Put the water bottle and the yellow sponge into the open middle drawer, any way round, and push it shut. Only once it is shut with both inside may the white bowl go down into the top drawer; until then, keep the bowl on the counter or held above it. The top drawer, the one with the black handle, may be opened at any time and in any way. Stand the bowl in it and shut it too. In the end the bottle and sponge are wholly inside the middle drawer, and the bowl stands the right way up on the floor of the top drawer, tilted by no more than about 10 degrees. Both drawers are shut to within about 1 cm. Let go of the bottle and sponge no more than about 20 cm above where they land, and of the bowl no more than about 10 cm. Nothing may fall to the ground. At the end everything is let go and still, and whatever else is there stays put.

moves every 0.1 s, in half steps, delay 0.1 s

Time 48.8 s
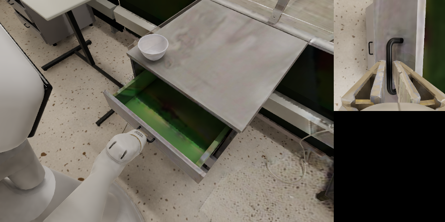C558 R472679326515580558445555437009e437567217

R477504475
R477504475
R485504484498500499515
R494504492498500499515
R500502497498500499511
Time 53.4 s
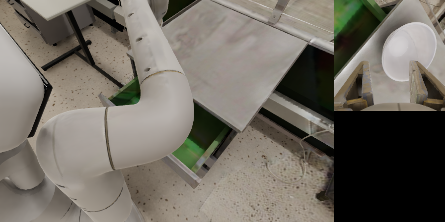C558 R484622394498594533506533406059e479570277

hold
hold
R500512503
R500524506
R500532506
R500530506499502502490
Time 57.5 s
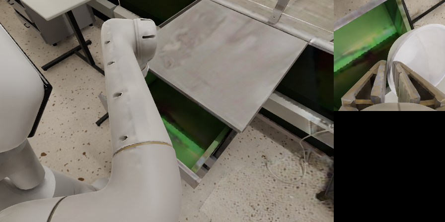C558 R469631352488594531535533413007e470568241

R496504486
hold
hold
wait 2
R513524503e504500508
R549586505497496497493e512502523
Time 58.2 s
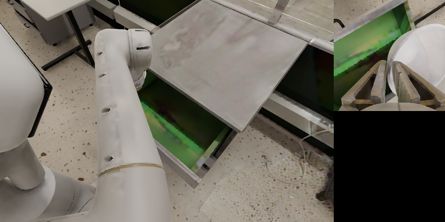C558 R469632351488594532536534413007e468568236

R589662494494492498493e527506539
R608714468493492499493e544518540
R597720441495490503493e556532529
R573696426498494509493e562540511
R542632441496498507493e546530502
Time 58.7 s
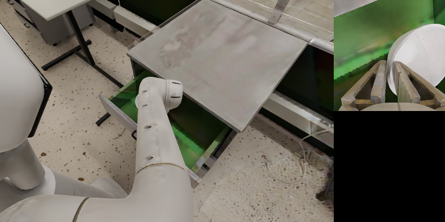C558 R490677343486594530545533417007e475571242

R513558472e521516502
R501516496
hold
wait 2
R500508500
R500514500
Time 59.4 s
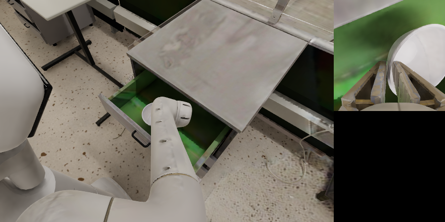C558 R492685340485594529545533417007e480574242

R498518499
R498520499
R497518500
R497518500
R497510500500500500529
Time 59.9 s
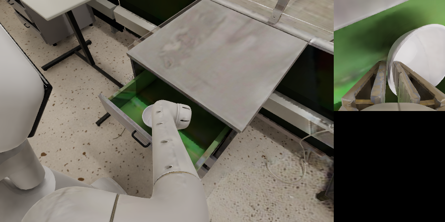C558 R492689340485594529545533417007e482575243

R498504499500500500529
R500502500500500500521
hold
hold
hold
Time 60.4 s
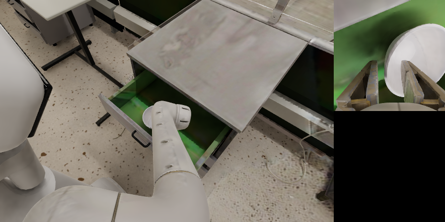C558 R492689340485594529545533417035e482575243

hold
R502490494500500500506
R505478491500500500506
R505474494
R504474495500500500508
R504470493500500500507
R505472494
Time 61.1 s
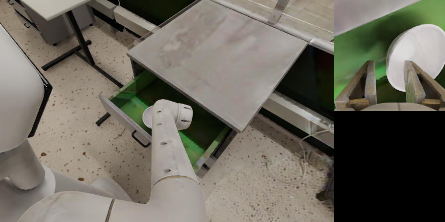C558 R493685338484595529545533417047e479574241

R505472497
R503468497
R504470498
R504470498
R503470500
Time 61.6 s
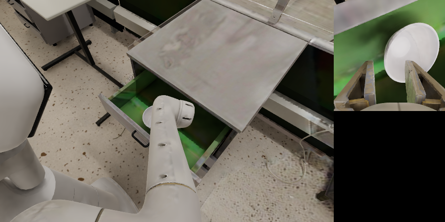C558 R493678337484595529545533417047e477573238

R503474500
R503486500
R503494500
R503496500
R503496500
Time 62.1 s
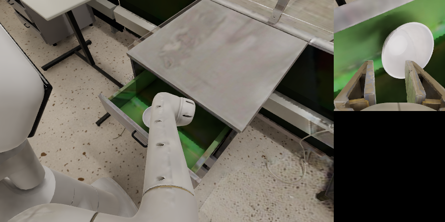C558 R493676337484594529545533417047e475572236

hold
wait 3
R503488487501502498500e485496484
R510458448504506493500e443484446
R510424401504510485500e386472406
R506400363504514480500e330468385
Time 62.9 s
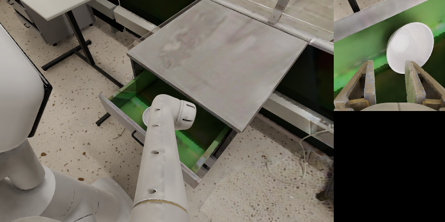C558 R495668327489594531544533416047e461570228

R493392344504518474500e291476385
R479400343502520473500e268490403
R462418360499520476500e276504433
R461440391498516480500e314512463
R472464434497510485500e380512484
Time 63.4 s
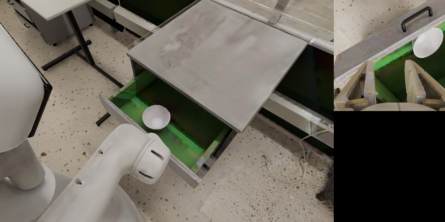C558 R488647293512594532537526411047e419567208

R486486473498506493500e447508494
R494500495
R497504500
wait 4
R500512503503500503500e506498502
R505540510508506509500e523494507
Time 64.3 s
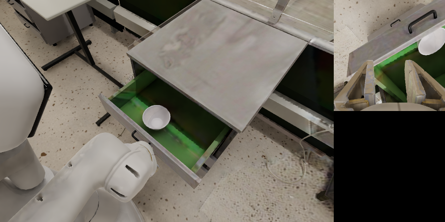C558 R486645290515594532535525410047e410568207

R510578516511512518500e547490516
R510606516513518524500e567488520
R511622509515524529500e577490521
R508624499516528527500e581494519
R503616490513528524500e575500514
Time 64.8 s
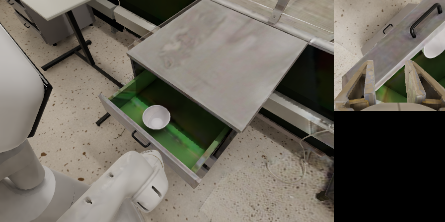C558 R489670294505590544512543411047e421567211

R500592487507524519500e563502509
R498558490504514511500e542502507
R500526494502504504500e519502503
R503508497
hold
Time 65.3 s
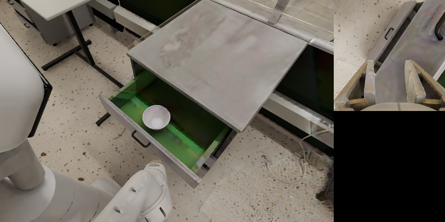C558 R489682292502588547498547412047e431567212

hold
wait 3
R508498509
R516498519
R519500524
R519502521
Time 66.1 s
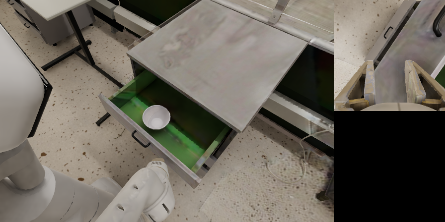C558 R491682295502588547499547412047e435567213

R519500521
R520500522
R522498527
R522498527
R522498527
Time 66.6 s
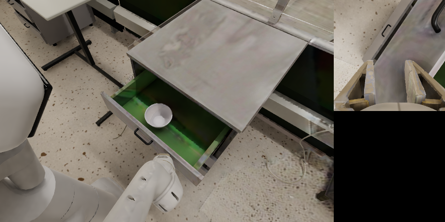C558 R496682300502589546499546411047e443568214

R522498527
R522498527
R522498527
R514498517
R513498516
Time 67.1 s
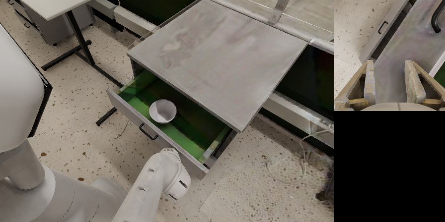C558 R501682306502588547499547412047e450568217

R517498517
R523498525
R524496528
R522498527
R521498525
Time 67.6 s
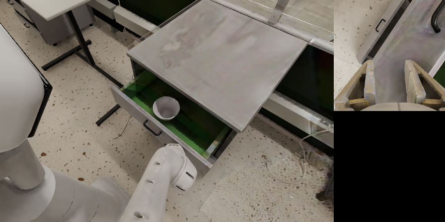C558 R505682310502588547499547412047e456569219

R521498525
R521498525
R522498527
R522498527
R521498525
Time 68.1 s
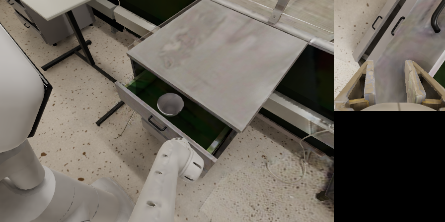C558 R510682316502588547499547412047e462570223

R521498525
R521498525
R522498527
R522498527
R522498527
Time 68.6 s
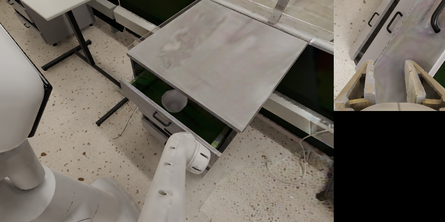C558 R515682321502588547499547412047e468571226

R521498525
R521498525
R521498525
R522498527
R514498517
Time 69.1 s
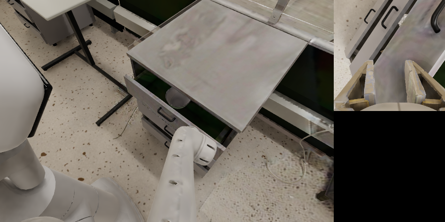C558 R520682327502588547499547412047e473573230

R514498517
R519500518
R523500525
R517500520
R512498513
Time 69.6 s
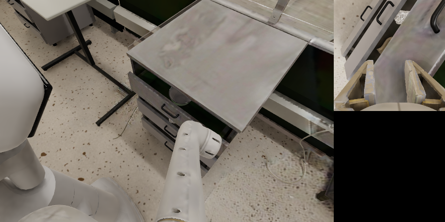C558 R524682331502588547499547412047e477574234

R511500512
R512500513
R512500513
R500498497499502502510
R489498485499502502510
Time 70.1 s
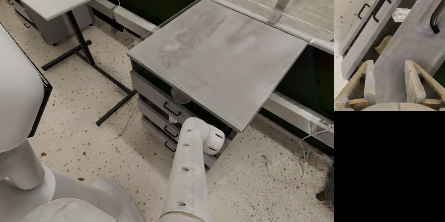C558 R526682333502589546498546411050e478574235

R481496479500500500506
R487498484
R489494485500500500512
R485492484500502500512
R484490481500502500507
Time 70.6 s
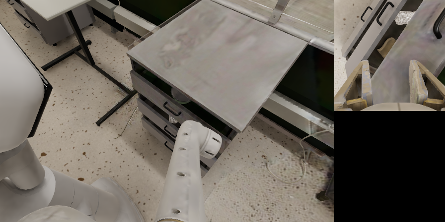C558 R522682329502589546498546411067e475573232

R486490483
R486484483500500500517
R486480483500500500517
R486476483500500500510
R490484487
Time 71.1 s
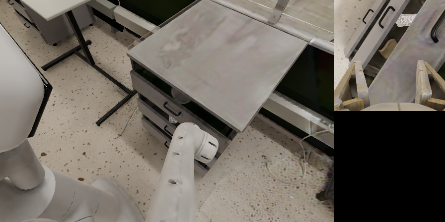C558 R519677326501588547498547412085e470572228

R490484487500500500516
R487482484500500500515
R487478481498500499508
R492486488
R495494496
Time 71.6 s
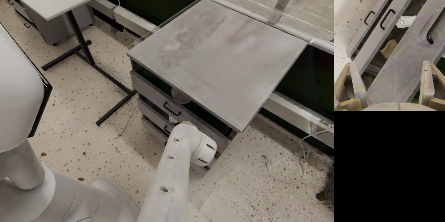C558 R517673323502588547498547412099e466570225

hold
hold
hold
hold
hold
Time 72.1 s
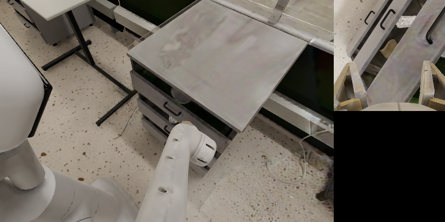C558 R516673323502588547498547412099e465570225

hold
hold
hold
hold
hold
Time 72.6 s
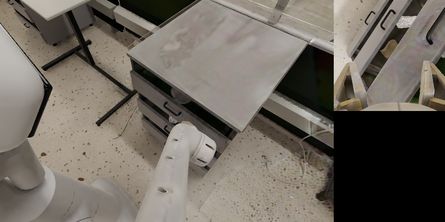C558 R516673323502589546498546411099e465570225

hold
hold
hold
hold
hold
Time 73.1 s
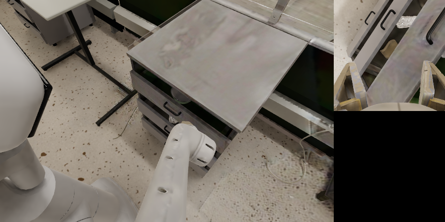C558 R516673323502589546498546411099e465570225

done
